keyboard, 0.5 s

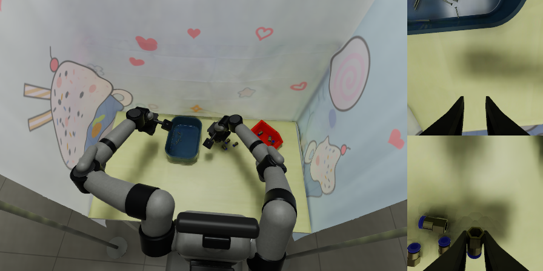R 96 1145 622, -1 100 -1, -81 0 59, 17. L -226 1029 599, 0 100 1, -21 1 -98, 22. Camera 1182, 2 87 49, 100 -2 0

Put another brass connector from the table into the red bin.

R> d84 r55 w6 i3 e3 x17 L> x1
